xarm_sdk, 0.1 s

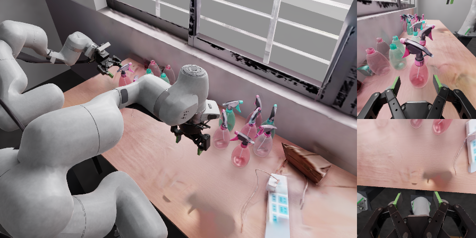R 310 -249 277, 0 0 -100, 13 -99 0, 87. L 523 482 115, 14 -92 -38, -99 -17 4, 88. Camera -140 -617 1049, 50 47 -73, 69 -73 0
right.set_servo_cartesian([310.5, -248.5, 277.4, -179.7, -0.1, 7.6])
right.set_gripper_position(849)
left.set_servo_cartesian([523.0, 482.2, 115.3, 174.2, -67.9, -74.9])
left.set_gripper_position(850)

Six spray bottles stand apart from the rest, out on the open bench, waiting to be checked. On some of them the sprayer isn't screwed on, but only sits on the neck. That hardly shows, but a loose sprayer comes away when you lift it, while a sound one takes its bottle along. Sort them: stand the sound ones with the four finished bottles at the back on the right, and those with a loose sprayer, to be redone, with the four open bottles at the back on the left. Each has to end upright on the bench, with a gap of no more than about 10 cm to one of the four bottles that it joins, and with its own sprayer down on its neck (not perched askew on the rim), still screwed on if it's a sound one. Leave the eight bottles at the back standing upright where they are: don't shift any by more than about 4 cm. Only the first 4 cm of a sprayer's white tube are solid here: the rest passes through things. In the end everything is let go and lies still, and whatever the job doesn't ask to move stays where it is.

right.set_servo_cartesian([310.4, -248.6, 277.5, -179.8, -0.2, 7.6])
right.set_gripper_position(850)
left.set_servo_cartesian([534.3, 481.7, 104.9, 179.8, -70.0, -79.6])
